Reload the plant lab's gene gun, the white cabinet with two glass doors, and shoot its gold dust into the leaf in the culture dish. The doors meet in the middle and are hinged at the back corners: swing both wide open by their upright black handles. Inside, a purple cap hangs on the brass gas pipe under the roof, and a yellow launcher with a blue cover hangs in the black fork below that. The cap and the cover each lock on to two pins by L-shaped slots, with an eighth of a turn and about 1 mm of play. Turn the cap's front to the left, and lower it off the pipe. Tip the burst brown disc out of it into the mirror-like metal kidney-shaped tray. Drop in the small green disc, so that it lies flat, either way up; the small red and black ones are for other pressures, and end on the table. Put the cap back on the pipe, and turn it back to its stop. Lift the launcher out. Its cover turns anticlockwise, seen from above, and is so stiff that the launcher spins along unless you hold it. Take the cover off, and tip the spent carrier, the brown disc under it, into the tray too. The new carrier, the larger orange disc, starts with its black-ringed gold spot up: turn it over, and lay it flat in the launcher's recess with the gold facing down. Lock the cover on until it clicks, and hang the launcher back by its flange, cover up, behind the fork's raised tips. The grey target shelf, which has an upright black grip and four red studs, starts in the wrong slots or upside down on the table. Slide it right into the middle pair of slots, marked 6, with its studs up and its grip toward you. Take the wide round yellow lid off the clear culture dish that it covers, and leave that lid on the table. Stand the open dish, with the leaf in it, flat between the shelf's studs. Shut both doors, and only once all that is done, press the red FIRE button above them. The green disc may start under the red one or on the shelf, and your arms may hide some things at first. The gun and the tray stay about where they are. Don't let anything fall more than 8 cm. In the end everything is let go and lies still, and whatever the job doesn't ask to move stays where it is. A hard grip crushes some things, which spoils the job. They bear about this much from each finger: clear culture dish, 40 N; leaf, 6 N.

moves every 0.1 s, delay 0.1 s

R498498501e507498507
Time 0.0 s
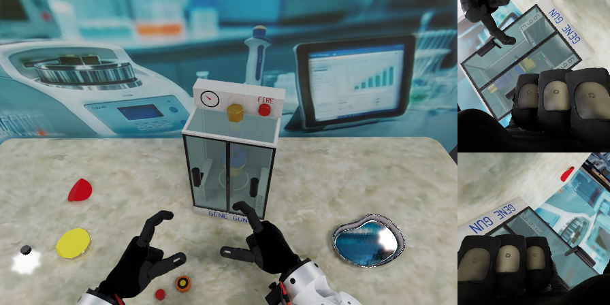C546 R499655329404521520477488403095e579622221 L471644318593504535465525590093e408614198

R495495501501499501500e523492520
R497498499e535486531
R501504497500499498500e530486526
R501506497e514492512
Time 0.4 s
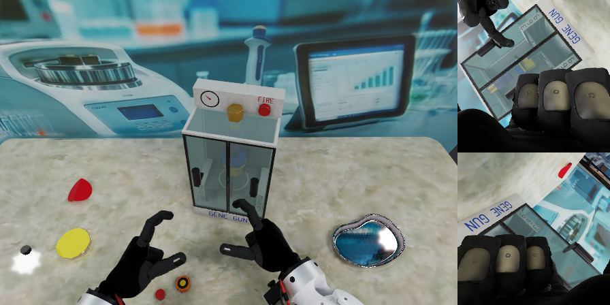C546 R499655330404521521477487404095e586619227 L471644318593504535465525590093e408614198

R498501498
R499499500
R499499500
hold
R503499496501502501500 L499498503501499500500
R506498493501504501500 L498496507501498501500
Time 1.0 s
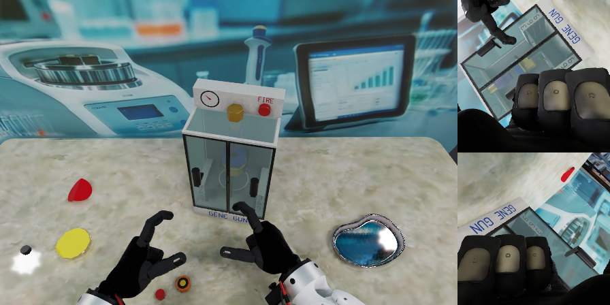C546 R499655329405521521476488404095e589617227 L471644318593504536465524590093e409615199

R512499483502508501489 L497491516503495501487
R518497478503512501489 L495486522505493502487
R520498474502515501490 L497482532508491503481
R521496475503516502494 L499480539509489503485
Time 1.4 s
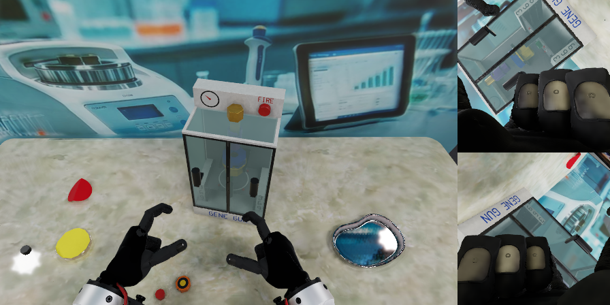C546 R506653322409519538461492408081e589616219 L469639327589505545455517588071e413618202

R517490486504518503488 L505481543509488502480
R514486497504519503491 L509483543509488503486
R509475514506522503485 L511487536507491503487
R507470526506526503488 L509490529506493502492
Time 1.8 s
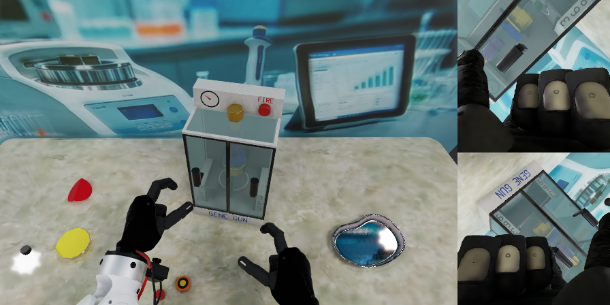C546 R512647321423513563437497423061e581618211 L472632344581502559441504581044e422625211

R502465534507525504486 L506494519504495501494
R500464538507523504490 L504497512502497500500
R500471534506519503491 L502499505
R499477528505515503495 L501500502
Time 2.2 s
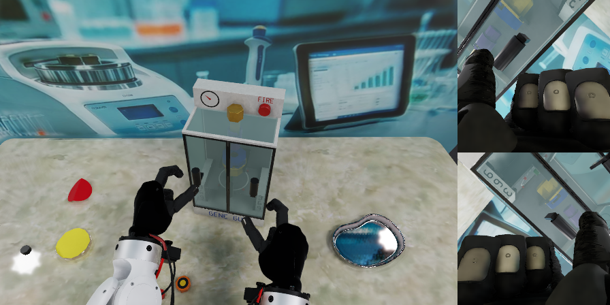C546 R513633335448502585415500448042e564625213 L473630349578500563437500578037e427627217

R500486519502510502500
R500491513501507501500
R501496506501503500500
R500499502
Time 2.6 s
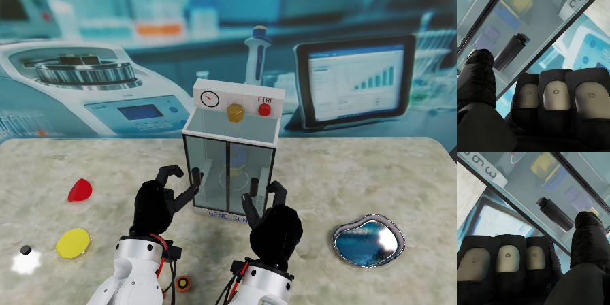C546 R513629340457499590410500457040e555628218 L473630349578500563437500578037e427628217

R501501501
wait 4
R499500503 L502500502
R497500505 L505499504
R496499508500501500495 L507499506
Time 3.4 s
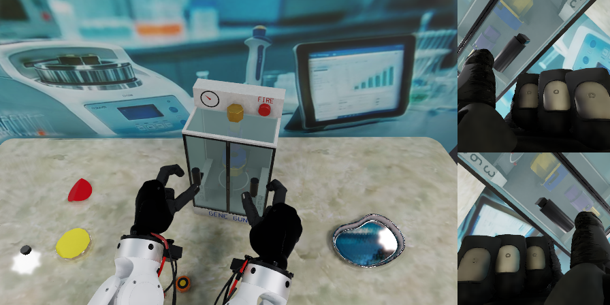C546 R513629341457499590410500457040e554628219 L474630350577500563437500577037e428628218

R496499509500501500495 L508500506
R496499508 L507500506
R497500507 L506500505
R497500505 L504500504
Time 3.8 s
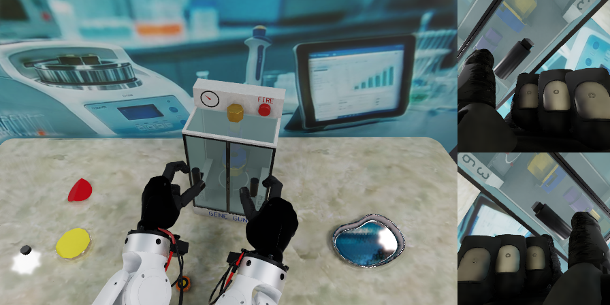C546 R511629345457499590410500457035e552629222 L477630353577500563437500577037e429628221

R498500506 L505500504
R497500506 L505500505
R498499505 L504500504
R499500502499500500474 L501501501500500501472
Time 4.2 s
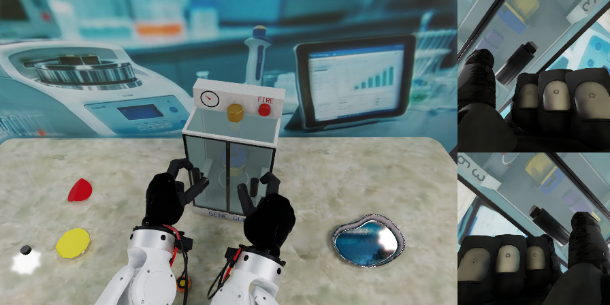C546 R510629347457499590410501457035e551629223 L479630354577500563437500577037e431629222

R500500500499500500474 L500500500500500501472
R500500500500500500494 L500500500500500500494
R499500500500500500494 L501501500500500500495
R499500500500500500494 L500501500500500500495
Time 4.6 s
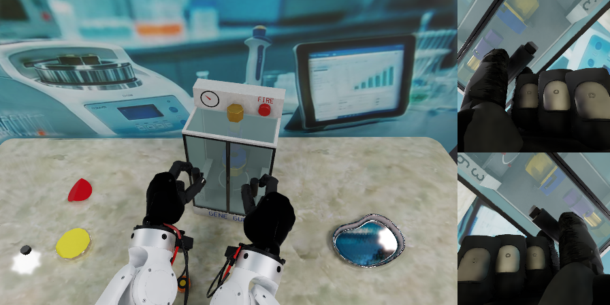C546 R510629347458500591409501458016e551629224 L479630354577500564436500577016e431629223

L500501500
L500500500
L500501500
hold
R503500498499499500490 L497500500499501500490
R507500496499498500490 L493500500499502501490
R517500493498495499490 L483500501498505502490
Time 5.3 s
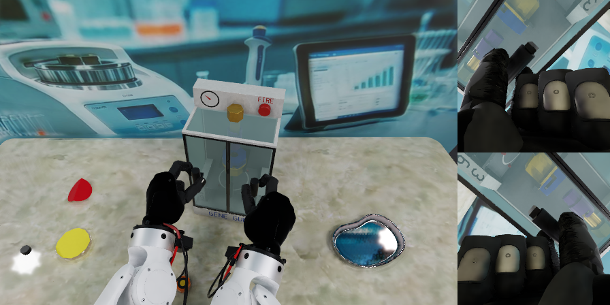C546 R511629346456500590410500456016e554628222 L478630354578501562438500578016e428629223

R525500492497493498490 L475500502498506503490
R533499492496492497490 L468500506498507504490
R537499493495491497490 L466500509497508505490
R525499496497495498490 L476500507498504504490
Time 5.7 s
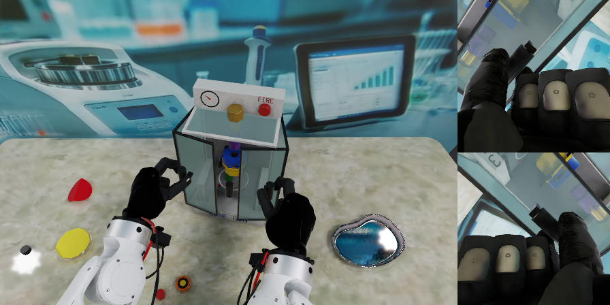C546 R522629344445507584416500445016e568625218 L467630356585507552447501585016e419627225

R525499499498495497490 L477500509499505504490
R531500501496492497490 L474501512498509504490
R526500501498495497490 L475501512499504504490
R526500505498495497490 L478501514499504504490
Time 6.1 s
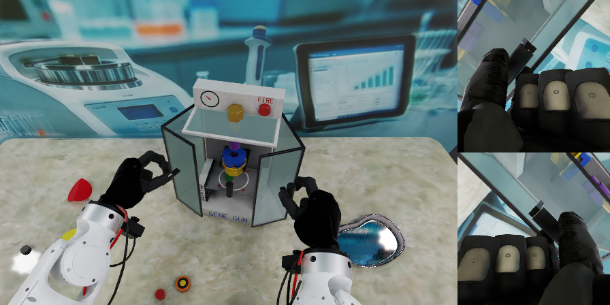C546 R532629344439512579421500439016e581620216 L458630361588512546454500589016e411625230

R530500507496492497490 L477501517498508504490
R526500506497496496490 L479501515498504504490
R524500509498495496490 L482501516498504504490
R527501512497491497490 L480501521498508504490
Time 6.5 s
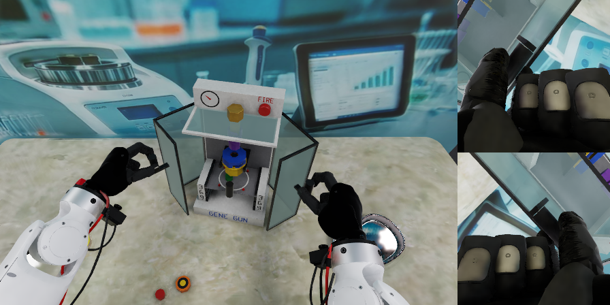C546 R540629346432516571428499431016e591615217 L452630366592517537463500593016e405622238

R525501510498495496490 L483501517499505504490
R523500513497496495490 L486501519499505504490
R526501518496492496490 L483501525499508504490
R521501514498495496490 L487501519499504503490
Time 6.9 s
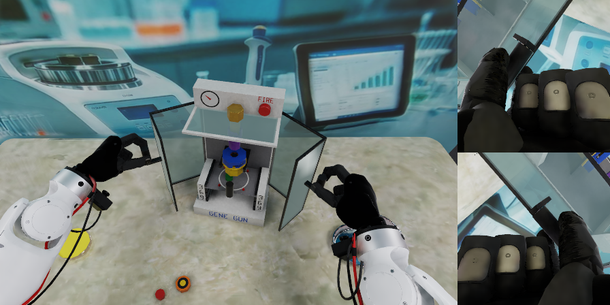C546 R551629352426522563435499424015e598609221 L445630375594523527473500596015e402619249

R518501516498495496490 L490502520499504504490
R521501521497492496490 L489502527498508505490
R517501517498494496490 L491502521498505504490
R512501516498495497490 L494501518499504503490
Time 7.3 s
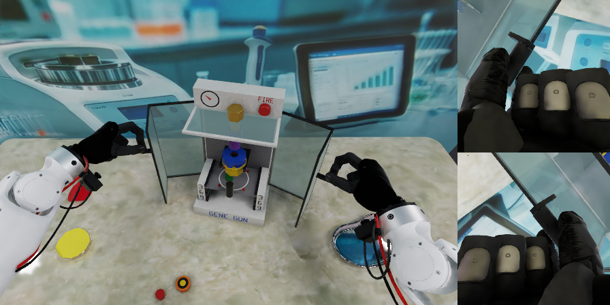C546 R557629358422528556442500419015e603606228 L441629383594528519480500598015e402613262

R512501518498495497490 L495502519499505503490
R512501518498495497490 L495502521499505503490
R507501511499496498490 L497502514499503502490
R505501509499497498490 L498502511499502502490
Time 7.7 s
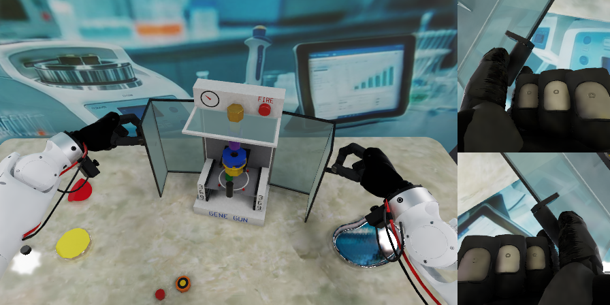C546 R561629365419531550447500415015e604604233 L440629390594531513487500599015e404608272

R505501509499497498490 L499502510500502502490
R504501509499498498490 L499502509500502502490
R504501508499498499490 L499502508499502501490
R503501507499498499490 L499502507499502501490
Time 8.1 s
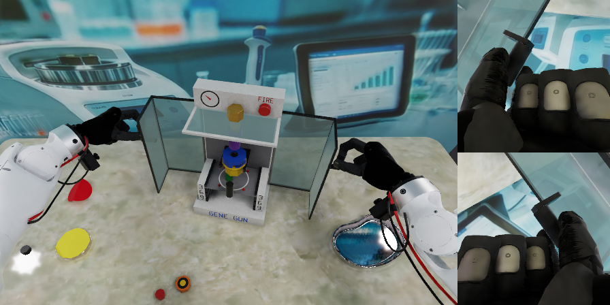C546 R563629368418534547450500413015e604604237 L440630393594533510490500599015e406604279

R503501507499498499490 L499502507
R503501507499498499490 L499502507499502502490
R503501505 L499502505
R502501502500500499526 L499502503500500501527
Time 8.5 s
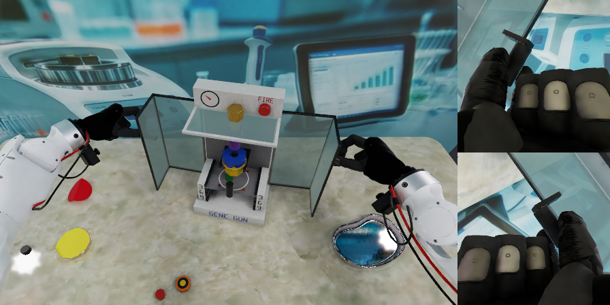C546 R564629370418535545452500412015e604604240 L440630396593535507493500600015e408600283

R501501501500500499526 L499502501500500500527
R500501500500500500516 L499502500500500500517
hold
L502498500
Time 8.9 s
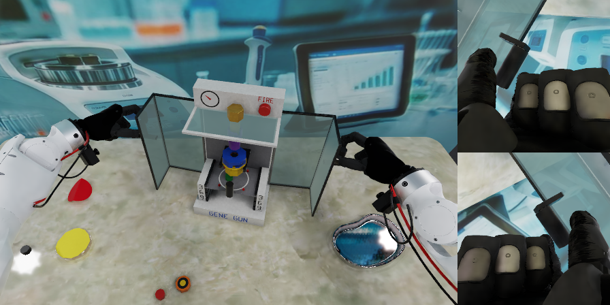C546 R564629371418535545452500412034e604604240 L439630396593535507492500600035e408599285

hold
hold
hold
hold
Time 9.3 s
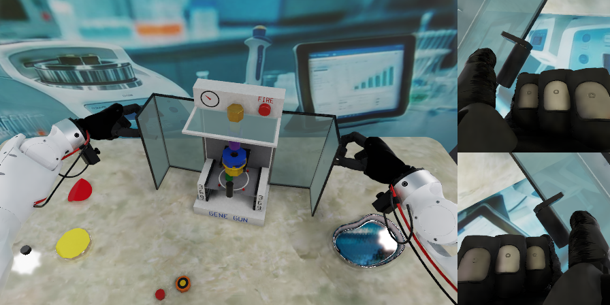C546 R564629371418535545452500412034e605603240 L440630396593535507493500600035e408599284

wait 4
R504498498 L495498500
R507496496 L491496499
R516493492 L480493497
R521491488 L473490497
R517495482 L471498491500499504505
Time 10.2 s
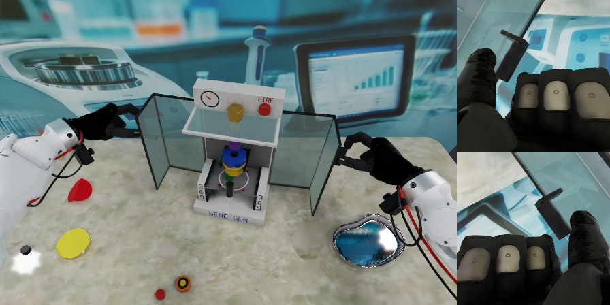C546 R569627367417535545453500412034e607601236 L434628395593535507493500600035e405599282

R510500478501502500500 L473506484499499506505
R499507469501503502500 L475517473498499509510
R491513461501504503500 L475524467499499512508
R485516456502504503500 L473528461499500514512
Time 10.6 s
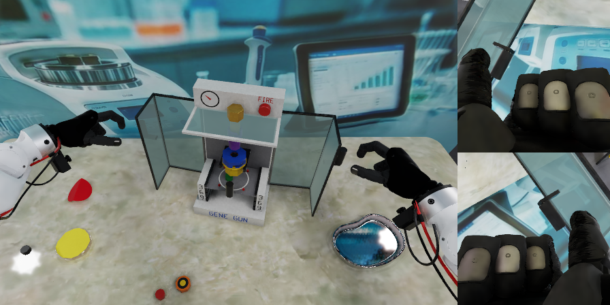C546 R570628356419531549448501414034e609597227 L422634386588547508490501600045e396601273

R482518455502505504500 L473529459498500515509
R473519461502505505500 L472529459498499516512
R466520468502505505500 L473529459498499515509e472494457
R456520479503506506500 L472529458498499515512e474489459
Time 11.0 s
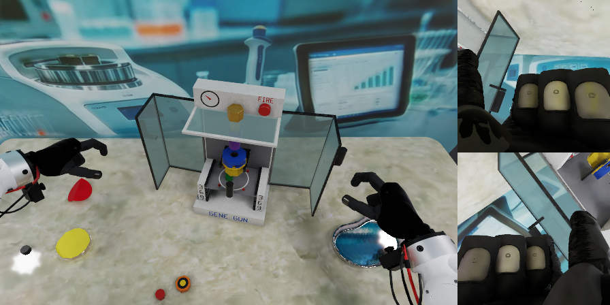C546 R560634341421524557442503419034e604600216 L409646370576565509488501599061e386603256

R449521487503507506500 L472532457498499516509
R443518496503506506496 L474532457498500515512
R443516503503505506500 L473530458497499514509
R444516507503505506500 L472530459497499514500
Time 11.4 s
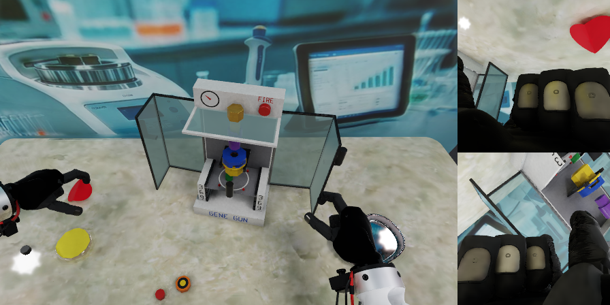C546 R539642338426515565434502425034e590613214 L397659353559580508485501599076e377597241

R445517509503506505500 L472530459498499515500
R446516512503506505500 L477529465498499512500
R446515515503505505500 L482527471498500509500
R454511519503505504500 L490525482499500506515
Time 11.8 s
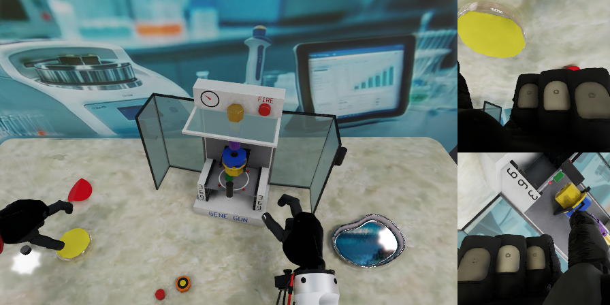C546 R518648343431507572428501431034e571625220 L387671339544589507484500599077e373593232

R461508523503505504500 L495523491499500504515
R471504525502504503500 L500518497499499501507
R476502525502503502500 L501513500
R485500519 L500506501
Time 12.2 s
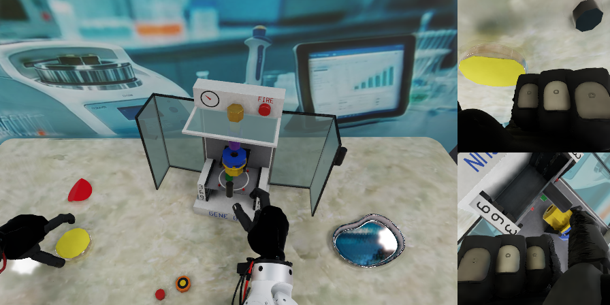C546 R506650352436501577423500436034e557629229 L386678337541591506484500599091e374594231

R489500513501501501500 L499502500
R496500506
R498500502
hold
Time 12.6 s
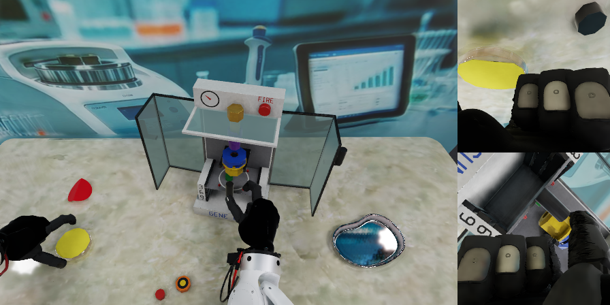C546 R503649355437499577423500437034e552629233 L386678337542591507483500599091e375595232

hold
R497500504 L501503503
R495499507500501499500 L503505505
R492498510 L504509504
R492498510 L503510503
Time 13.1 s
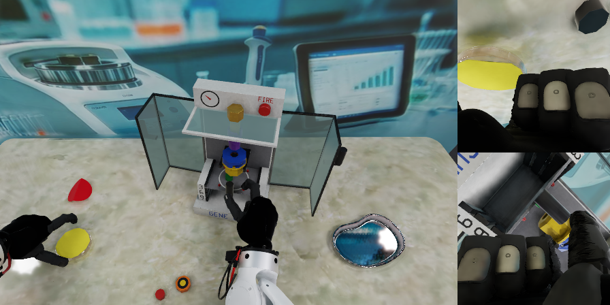C546 R501649357437500578422500437034e550629235 L387680338541591507483500599091e376597233

R493499509 L503509502
R494499507500501500500 L503507502
R495499506 L503506502
R495500506 L502506501
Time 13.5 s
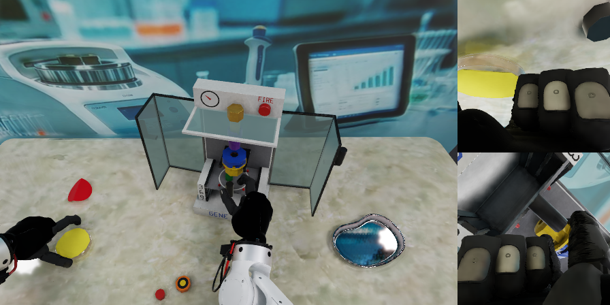C546 R499649360438499578422500438034e548629238 L387683339541591507483500599091e378599234

R495500506 L501506500
R495500506 L501507500
R497499503500500500467 L502504500500501500475
R499500501500500500467 L502501500500501500475
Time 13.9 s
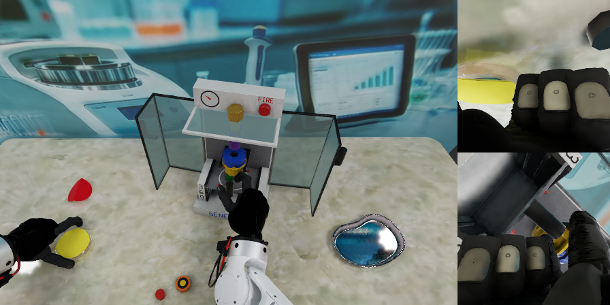C546 R497649362438500578422500438016e546629240 L388685340542591507484499599083e378600235

R500500500500500500488 L500502498499500500487
R500500500500500500488 L499503498499500500488
R500500500500500500488 L499503498499500500488
L499503497
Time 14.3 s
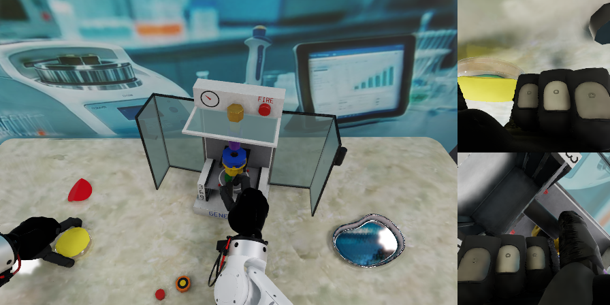C546 R497649362438500578422500438016e546629240 L388685340542591507484499599082e378600235

L500503498
L500502498
L500502498
L500502498
L500502498
L500502498
L500502498
R499500496 L500497498
R498500491 L500492498
R496499485 L501485498
R496499482 L502478501
